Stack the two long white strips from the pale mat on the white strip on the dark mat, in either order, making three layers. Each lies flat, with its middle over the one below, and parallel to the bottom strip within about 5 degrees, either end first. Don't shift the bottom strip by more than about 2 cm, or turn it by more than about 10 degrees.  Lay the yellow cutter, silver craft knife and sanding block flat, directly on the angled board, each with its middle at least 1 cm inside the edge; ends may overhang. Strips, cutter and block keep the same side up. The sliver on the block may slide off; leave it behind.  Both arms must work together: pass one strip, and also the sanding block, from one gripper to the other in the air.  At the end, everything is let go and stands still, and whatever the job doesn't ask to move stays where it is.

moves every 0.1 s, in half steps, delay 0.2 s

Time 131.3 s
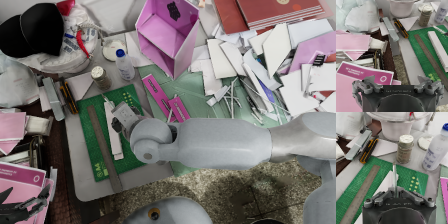C572 R454679308453574548572500569008e577611270 L406663251493580560599500511101e359567138

R400514553500512500493
R412516584500514500493e390492519
R416518592500512500493e390484517
R438516581502510499493
R456514562501510498493
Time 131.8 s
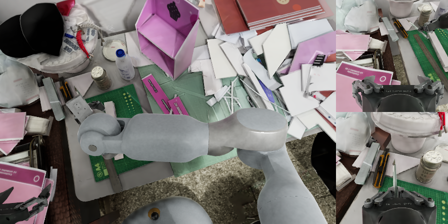C572 R427681317457574552578502562008e549617273 L407664251494580560599500511101e359567138

R479510533501506498493
R492502514
hold
hold
hold
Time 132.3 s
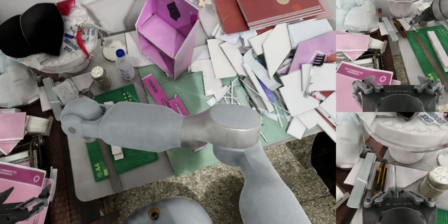C572 R419683327460574554581501558008e536615274 L407664252494580560599500511101e359567138

hold
R494510506
R490522514
R488530517
R488534517e474490503
R494526513e482486505
R499516510
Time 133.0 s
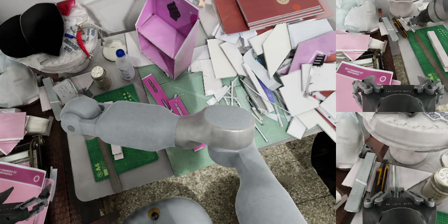C572 R416687330460574554581501559008e533615274 L407664252494580560599500511101e359567138

R501506504500500500514
R500502500500500500511
R500500500500500500508
hold
hold
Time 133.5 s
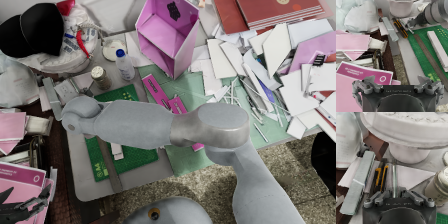C572 R416690331460574554581501559017e531614274 L407664252494580560599500511101e359567138

hold
R504488495
R507474492
R517458478500500500508
R527446466500500500508
R538446449499498502522
